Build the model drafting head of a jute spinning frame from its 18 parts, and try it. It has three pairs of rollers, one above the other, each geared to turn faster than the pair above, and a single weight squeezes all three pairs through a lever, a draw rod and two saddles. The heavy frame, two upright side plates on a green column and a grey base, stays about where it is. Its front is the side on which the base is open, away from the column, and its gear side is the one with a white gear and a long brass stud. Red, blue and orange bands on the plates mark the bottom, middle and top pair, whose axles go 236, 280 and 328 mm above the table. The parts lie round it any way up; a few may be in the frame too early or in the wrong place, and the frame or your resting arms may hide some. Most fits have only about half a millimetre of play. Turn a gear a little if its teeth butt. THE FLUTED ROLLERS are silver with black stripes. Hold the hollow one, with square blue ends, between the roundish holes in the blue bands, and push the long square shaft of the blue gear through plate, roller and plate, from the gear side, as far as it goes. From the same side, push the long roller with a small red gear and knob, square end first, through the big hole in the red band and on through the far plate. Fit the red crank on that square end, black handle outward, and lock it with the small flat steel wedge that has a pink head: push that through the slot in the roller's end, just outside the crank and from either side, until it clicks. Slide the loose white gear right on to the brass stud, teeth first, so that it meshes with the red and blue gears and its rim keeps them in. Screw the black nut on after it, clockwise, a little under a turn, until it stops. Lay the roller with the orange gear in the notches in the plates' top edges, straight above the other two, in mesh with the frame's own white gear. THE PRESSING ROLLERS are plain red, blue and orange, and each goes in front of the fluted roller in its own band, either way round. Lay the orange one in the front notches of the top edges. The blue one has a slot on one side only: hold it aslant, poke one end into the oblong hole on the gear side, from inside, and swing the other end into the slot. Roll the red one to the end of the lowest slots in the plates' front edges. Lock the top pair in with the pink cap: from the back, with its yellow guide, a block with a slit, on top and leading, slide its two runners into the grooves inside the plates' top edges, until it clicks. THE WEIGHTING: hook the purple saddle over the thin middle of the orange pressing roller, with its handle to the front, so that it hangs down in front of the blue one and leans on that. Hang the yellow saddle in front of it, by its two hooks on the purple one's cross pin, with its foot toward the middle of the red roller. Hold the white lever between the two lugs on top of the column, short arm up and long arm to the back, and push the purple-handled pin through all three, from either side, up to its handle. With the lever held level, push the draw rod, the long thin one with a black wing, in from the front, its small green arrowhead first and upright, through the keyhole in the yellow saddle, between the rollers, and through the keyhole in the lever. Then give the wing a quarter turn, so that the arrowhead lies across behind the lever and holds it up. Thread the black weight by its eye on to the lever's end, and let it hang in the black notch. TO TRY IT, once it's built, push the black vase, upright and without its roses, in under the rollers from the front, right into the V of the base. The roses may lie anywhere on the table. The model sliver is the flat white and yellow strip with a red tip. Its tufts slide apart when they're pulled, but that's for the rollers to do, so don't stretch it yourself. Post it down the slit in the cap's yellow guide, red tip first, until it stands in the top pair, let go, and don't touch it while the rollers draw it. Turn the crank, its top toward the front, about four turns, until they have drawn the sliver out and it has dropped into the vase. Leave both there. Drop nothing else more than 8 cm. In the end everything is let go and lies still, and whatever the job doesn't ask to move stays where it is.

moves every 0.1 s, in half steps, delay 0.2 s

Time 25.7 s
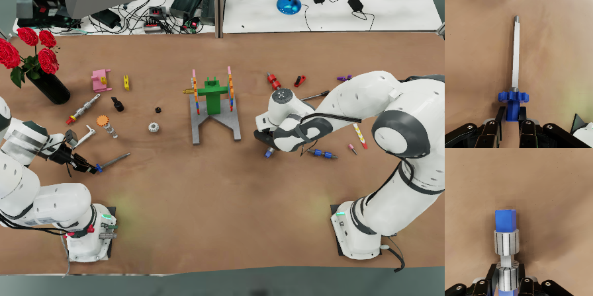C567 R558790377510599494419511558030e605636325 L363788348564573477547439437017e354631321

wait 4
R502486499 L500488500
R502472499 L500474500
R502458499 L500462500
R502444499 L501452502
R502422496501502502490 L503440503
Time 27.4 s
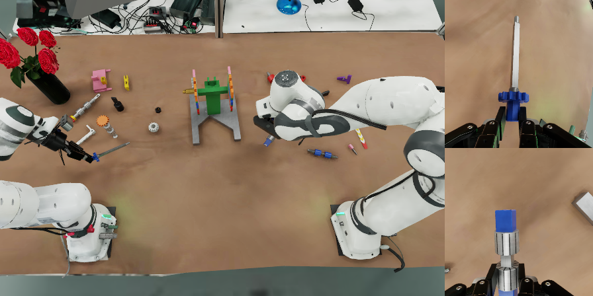C567 R554759381508600500422506563030e616628307 L370760353565570472543435438017e359626295

R471342496512514511490 L581400576496512495490
R465344498512514511490 L590406584495512491490
R460348499512514511490 L598408590494512487490
R460364499512512511490 L594422585494512487490
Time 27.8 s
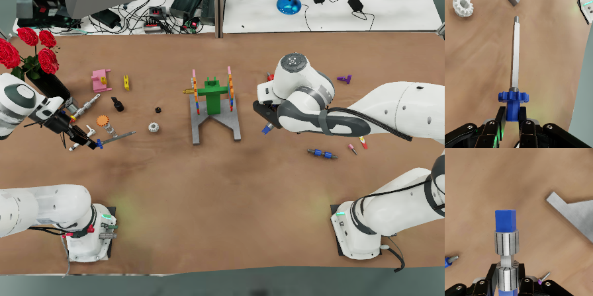C567 R550736383504600508427497568030e623626296 L380745361562570465539434436017e361626290

R462380498509512511490 L588438583493512488490
R465392498508510509490 L582454580491510486490
R478426495504506507490 L562476565491506486490
R476426496505508506490 L563480567491508486490
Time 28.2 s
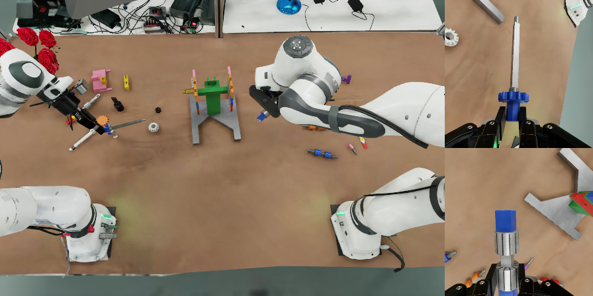C567 R544718384500599515432489572030e626626291 L391732368561568460534432435017e362626292

R473424499506510508490 L569480570491508486490
R467410501509512508490 L581472578490510485490
R477426498508508506490 L570480569491508486490
R477422501509508505490 L574484571491510486490
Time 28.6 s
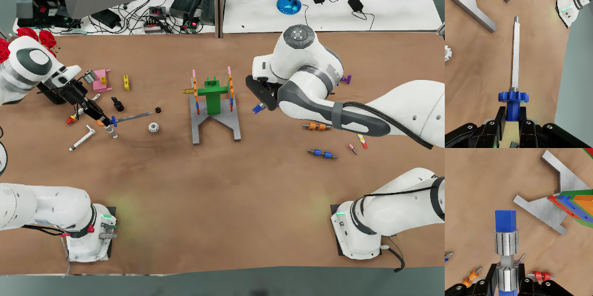C567 R540708386497598518436484575030e627626290 L398727374560566455529429436017e363626299

R475420505512510505490 L579486573491510486490
R471410509514512504490 L590482576490510485490
R480428507511508504490 L576490567491508486490
R475426510511508504490 L579496567490510485490
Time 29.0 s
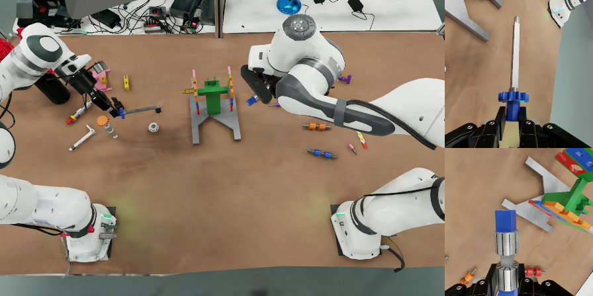C567 R534697387494597523441478578030e626626289 L406723380559563450524427436017e365627307

R470426517514510504490 L583502569490512485490
R463418521517514504490 L591502572487512485490
R469436516513510503490 L577506564488510486490
R461440519512512505490 L574514558488508486490
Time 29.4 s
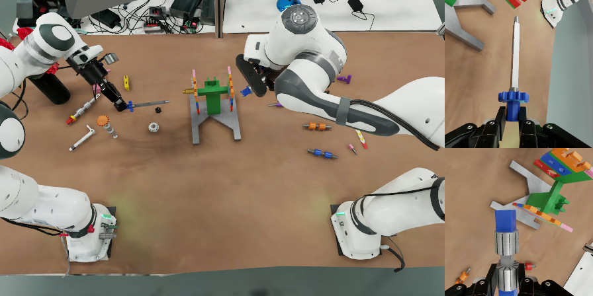C567 R530687388492595530446471579030e626626289 L414721385557561444518425437017e367629316

R455438527515514506490 L570518553490508485490
R446430532516516507490 L575520552490508485490
R456446526512512505490 L563518544493506485490
R448450528516514507490 L564518540494504487490
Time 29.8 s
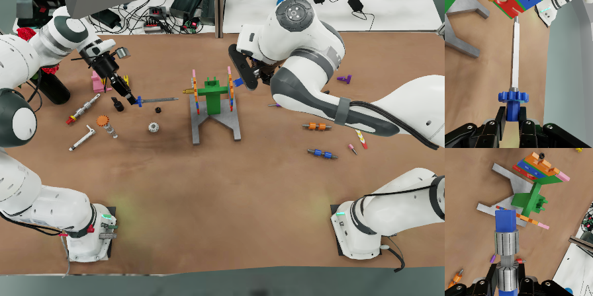C567 R524678390491592538453463580030e624626290 L421721390554558439514422439017e370632324

R440452534520518509490 L565518534494504487490
R440458531520518509490 L562514531493502488490
R424472534523520512490 L554514528493500488490
R415488542526522515490 L543512527493498488490
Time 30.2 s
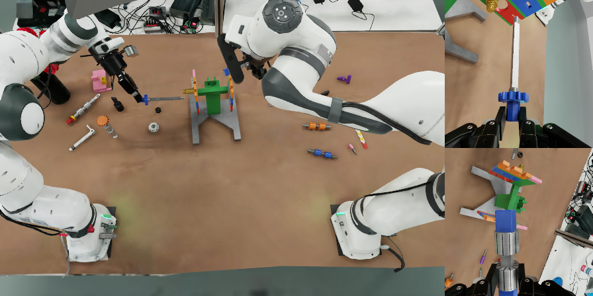C567 R516671393492588547463454580030e620626294 L426722392553557437511422439017e371634329

R424496540521518513490 L536512525495498488490
R429524536520516515490 L532512523495498488490
R434542534520516515490 L531512521495498488490
R437554531521516513490 L531512521495498488490
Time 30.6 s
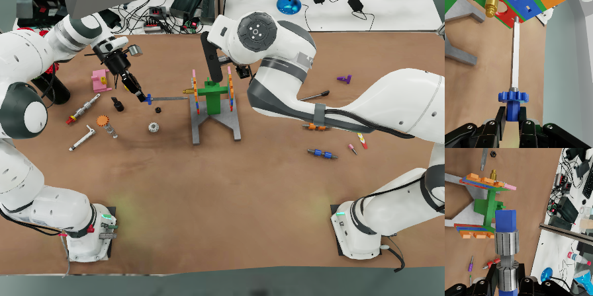C567 R506671398493582557475443578030e615627299 L428722392552557436511421439017e372634330

R447570521519512510490 L531512521495498488490
R456580513516510510490 L531512521495498488490
R468580508513506510490 L527514519497498490490
R480554504511504507490 L519516513496500493490
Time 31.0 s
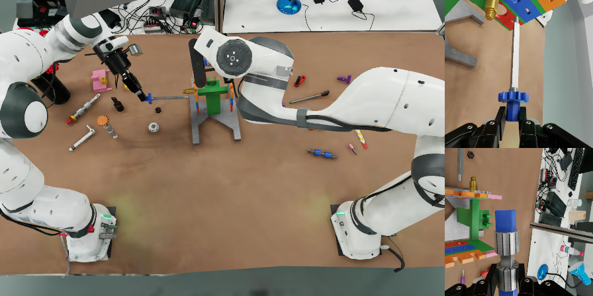C567 R498682402495575566486434574030e610629305 L429722393554555436510421440017e372635331

R487544500508500504490 L509512508
R493536498508500504490 L505506503
R493534498505500503490
R495534497505498503490
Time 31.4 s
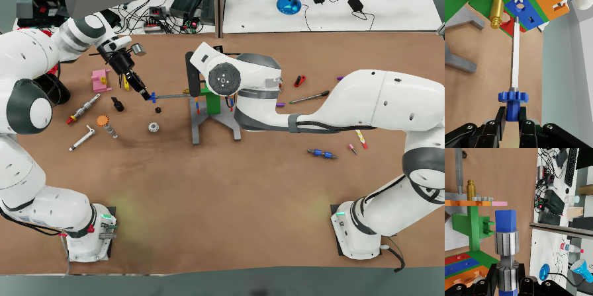C567 R496691403495572569490431572030e607630308 L431724395555553436509419442017e373636334

R495524497
R495518497
R495514497
R496514498
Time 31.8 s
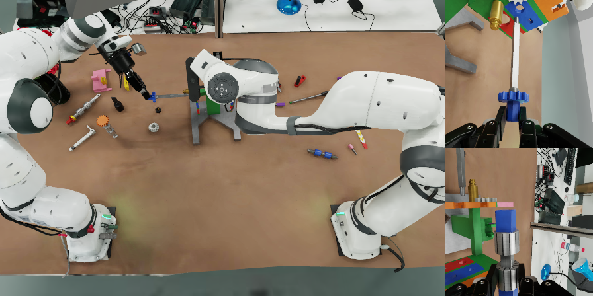C567 R496696403495572570492430571030e606631309 L432724395555553436508420441017e373637334

R496516498504498502490
R496518498
R496518495
R496512495
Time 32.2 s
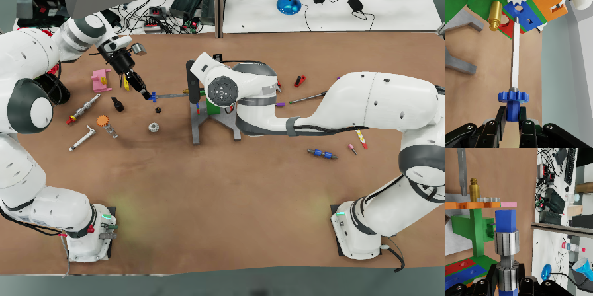C567 R496699403496571570493430571030e606631310 L432724395556553436507420441017e373637334

R496504495
R497498497
R496496498504496502490
R497496497
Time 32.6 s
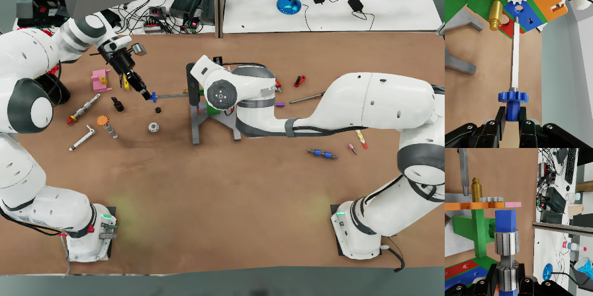C567 R495700403496571570493430571030e606631310 L432724395556552435507420441017e373637334

R502498496
R503498497
R503496497
R503496497
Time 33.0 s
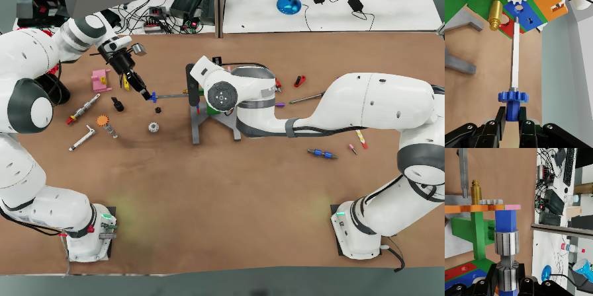C567 R495700403495570571492429570030e606631310 L432724395556552435507419441017e373637334

R503496497
R503496497
R503496497
R503496497
R505496496
R506496498
R506496498
R506496498
R506502498
R504508499
R504512499
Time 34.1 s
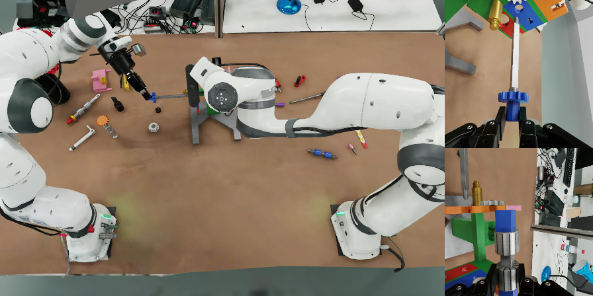C567 R495701403494570571492429570030e606631310 L432724395556552435507419441017e373637334

R503510500
R503506500
hold
hold
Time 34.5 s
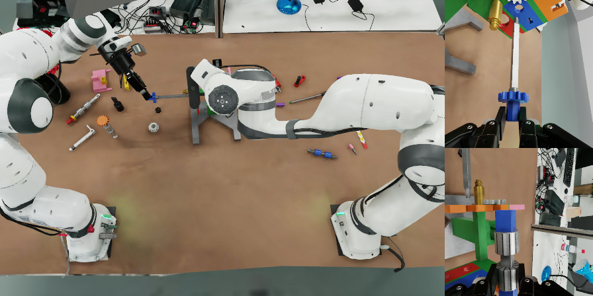C567 R495702402494570571492428569030e606631310 L432724395556552435507419441017e373637334

hold
hold
R503500503
hold
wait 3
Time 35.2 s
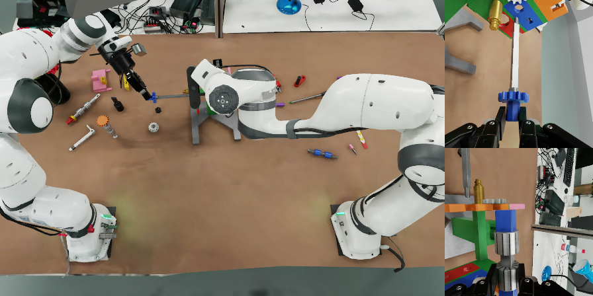C567 R495702403494570571492428569030e606631310 L432724395556552435507419441017e373637334

hold
R500504500
R500510500
R500510500
R499508498
R497504500
hold
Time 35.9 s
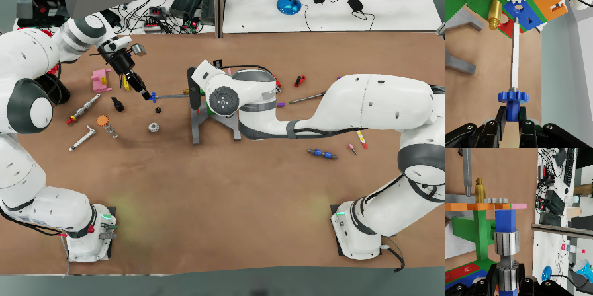C567 R496703403494570571492428569030e606631310 L432724395556552435507419441017e373637334

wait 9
R497506503
R497510503
R497512503
R498512501
R497510500
